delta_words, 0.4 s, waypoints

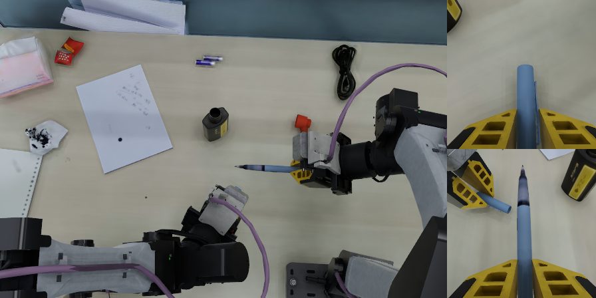R 132 687 172, -76 64 4, 5 1 100, 10. L 5 764 113, 39 67 64, 85 1 -53, 16. Camera 796, 0 96 29, 100 0 0

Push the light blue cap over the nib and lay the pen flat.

R tipaway 0 close 10 L left 38 up 36 away 6 tipnear 7 cw 25 tipright 5 close 16
